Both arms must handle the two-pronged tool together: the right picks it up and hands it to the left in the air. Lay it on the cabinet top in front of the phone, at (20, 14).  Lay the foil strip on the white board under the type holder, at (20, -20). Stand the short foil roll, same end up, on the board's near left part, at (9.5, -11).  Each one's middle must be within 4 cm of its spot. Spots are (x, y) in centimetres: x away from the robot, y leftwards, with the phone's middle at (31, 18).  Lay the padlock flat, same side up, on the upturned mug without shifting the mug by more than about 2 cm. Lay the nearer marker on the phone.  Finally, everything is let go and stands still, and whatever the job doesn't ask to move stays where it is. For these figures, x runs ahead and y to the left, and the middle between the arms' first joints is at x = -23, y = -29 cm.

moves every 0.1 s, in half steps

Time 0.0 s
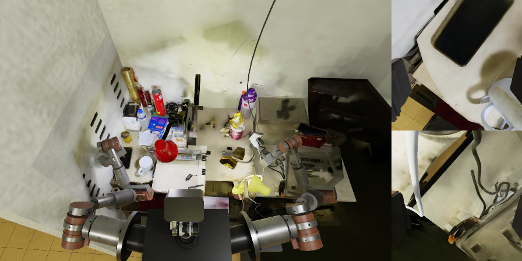C556 R599818402500597526578483561072e639795340 L371817407496597526579487560072e405804347

R479480497501496502500e502486516
R433446481500490508500e504460545 L501496504
R417420466498486509500e505436565 L502494506
R442434468497486505500e506444552 L501496504
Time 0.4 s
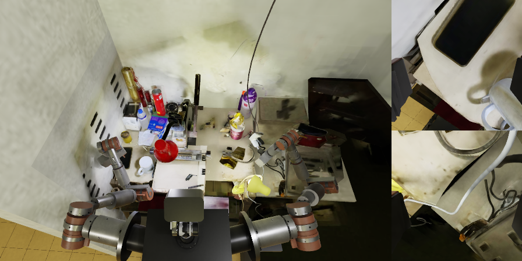C556 R587806398493597525574488566072e639788347 L371817407496597526579487560072e405804347

R476472486501492502500e502474522 L503498503
R493498496
R495506495
R495506495
R495506495
R495506495
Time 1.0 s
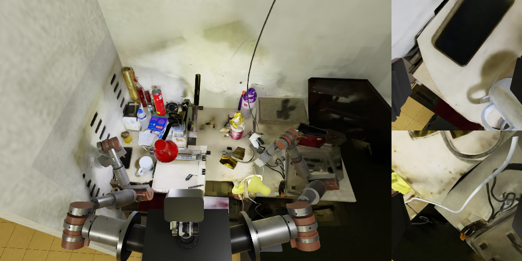C556 R586803397493597525573488567072e640785350 L371817407496597526579487560072e405804347

R497502497
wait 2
R490504501498496501500e496500501
R461508502500484506500e493500504
R423512500501468512500e489502505
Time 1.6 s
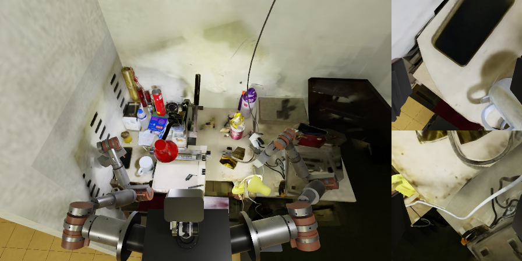C556 R580805397488596524567490573072e639785350 L371817407496597526579487560072e405804347

R390518492501456518500e484502508
R362520481500446523500e478502512
R346518466501442527500e475500515
R336514453501440533500e475500515
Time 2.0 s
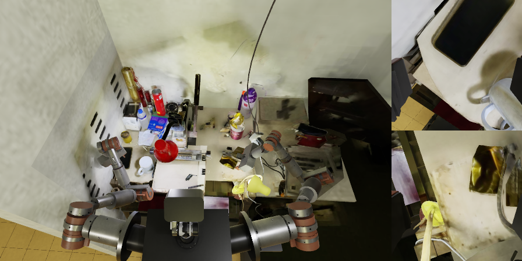C556 R549809392461591515533499594072e634786353 L371817407496597526579487560072e405804347

R337508438501442535500e475498515
R347504429501448535500e474496517
R362500425499452533500e476494517
R381496426498460532500e476492519
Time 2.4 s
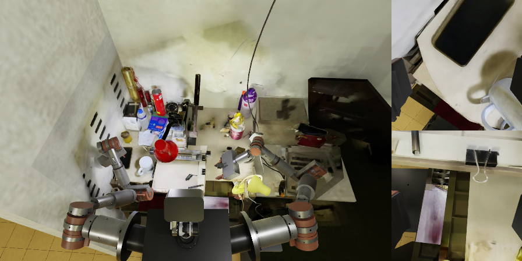C556 R517809377436577495496502600072e630785356 L371817407496597526579487560072e405804347

R402494435499470527500e479492516
R425498445499476521500e483492513
R446498461500484516500e488494509
R471500477500492508500e493496506
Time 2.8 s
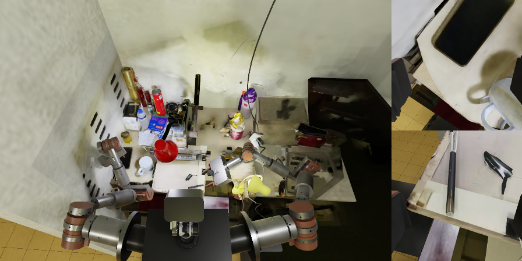C556 R503809368427567485480500598072e627784358 L371817407496597526579487560072e405804347

R492500492e497498503
hold
hold
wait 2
R478514494e482512501
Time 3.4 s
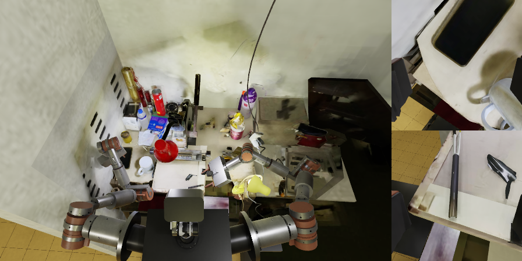C556 R501809367427567485479500598072e625784358 L371817407496597526579487560072e405804347

R436538478e446532500
R428542470e437536498
R461520479e466520497
R492504494
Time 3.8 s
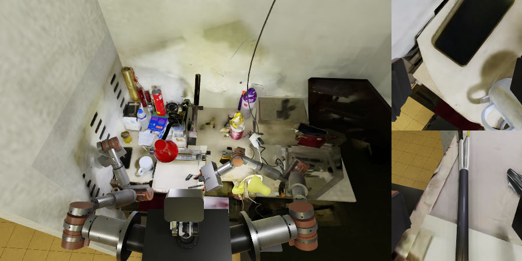C556 R491815362427566484478500598072e617789358 L371817407496597526579487560072e405804347

hold
hold
hold
R500502500500500500460
R500504500500500500460
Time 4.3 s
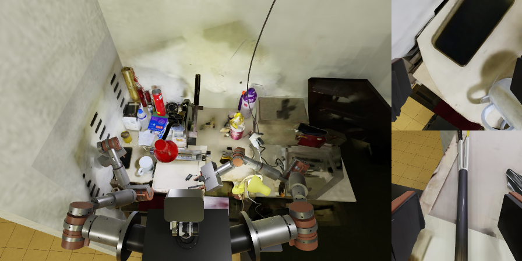C556 R491815363427566484479500598044e617789358 L371817407496597526579487560072e405804347

R498504501500500500476
R500504500500500500491
R500504500
R500504500
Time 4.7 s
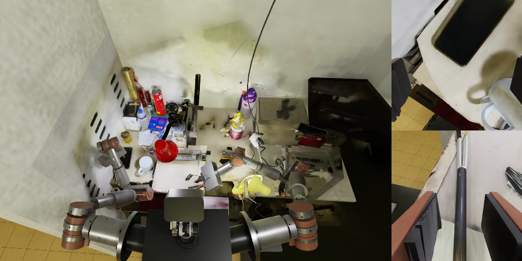C556 R491816363427566484479500598028e617789358 L371817407496597526579487560072e405804347

R500504500
R500504500
R499504498
R500504500
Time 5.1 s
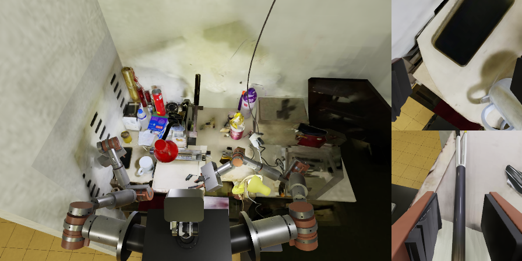C556 R491816363427566484479500598028e617789358 L371817407496597526579487560072e405804347

R500504500
hold
R500504500
R500504500
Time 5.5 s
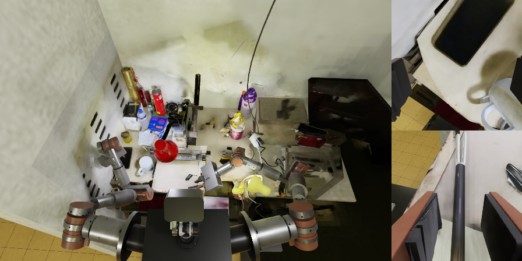C556 R491817363427566484479500598028e617790358 L371817407496597526579487560072e405804347

R500504500
R500504500
R500504500
R502504499
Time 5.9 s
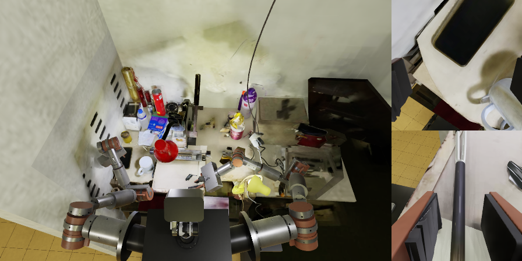C556 R491817363427566484479500598028e617790357 L371817407496597526579487560072e405804347

R502504499
R500504500
R500504500
R500504500
R500504500
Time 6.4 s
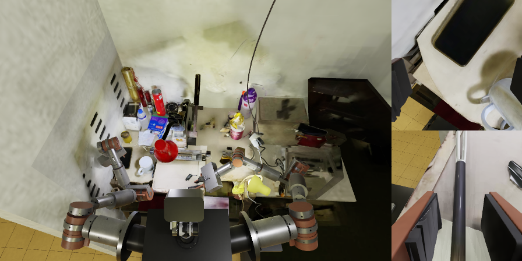C556 R491818363426566484479500598028e617790357 L371817407496597526579487560072e405804347

R500500500
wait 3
R500500500
R500498500
R500498500500500500472
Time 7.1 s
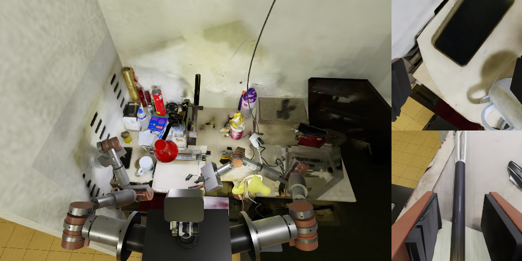C556 R491818363426566484479500598019e617790357 L371817407496597526579487560072e405804347

R499500498500500500472
R500500500500500500491
R500498500500500500491
R500498500500500500491
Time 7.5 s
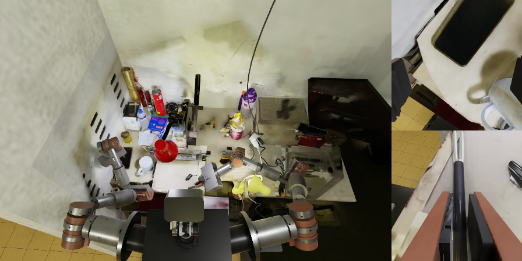C556 R491818363427566484479500598009e617790357 L371817407496597526579487560072e405804347

R504470501
R511440501
R507456502
R501486504
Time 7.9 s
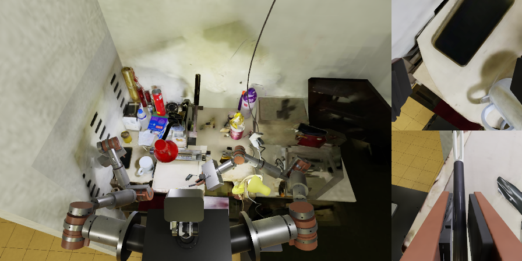C556 R492810363427566484479500598009e617787360 L371817407496597526579487560072e405804347

hold
hold
L502500501e496502499
L510502506501504496500e487506499
L519506509504510491500e476512496
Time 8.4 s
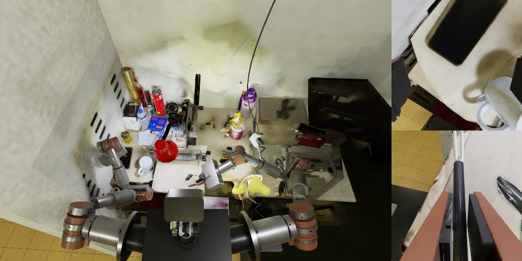C556 R492810363427566484479500598009e617787360 L373817408500596527580484558072e403805347

L528510511503514489500e465518493
L537512509502518485500e458520490
L542514501500520484500e451520488
L545516492498522484500e449522487
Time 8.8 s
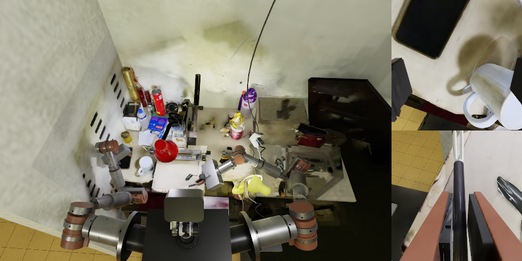C556 R492810363427566484479500598009e617787360 L382820410515595527585473546072e394808345

L547516483496524485500e448520485
L545514476492522486500e448518485
L540514471491520488500e453514488
L531512469491518490500e460512488
